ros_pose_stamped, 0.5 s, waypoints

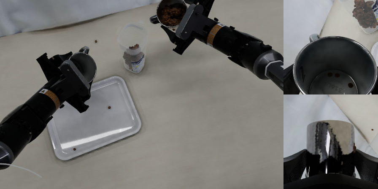R 544 -223 188, 83 43 -36, -56 65 -52, 79. L 463 57 154, 70 -47 -54, -71 -37 -59, 79. Camera 131 -25 773, 34 -9 -94, -25 -97 0
right_pose: {position: {x: 0.5440, y: -0.2229, z: 0.1883}, orientation: {x: -0.418, y: 0.710, z: -0.030, w: 0.566}}
right_gripper: {position: 0.0789}
left_pose: {position: {x: 0.4627, y: 0.0570, z: 0.1541}, orientation: {x: -0.676, y: 0.560, z: -0.477, w: 0.045}}
left_gripper: {position: 0.0786}

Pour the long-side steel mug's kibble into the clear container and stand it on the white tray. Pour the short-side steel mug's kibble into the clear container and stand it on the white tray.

right_pose: {position: {x: 0.5661, y: -0.1687, z: 0.2343}, orientation: {x: -0.543, y: 0.584, z: -0.132, w: 0.589}}
right_gripper: {position: 0.0550}
left_pose: {position: {x: 0.4289, y: 0.0863, z: 0.1141}, orientation: {x: -0.740, y: 0.423, z: -0.511, w: -0.115}}
left_gripper: {position: 0.0550}
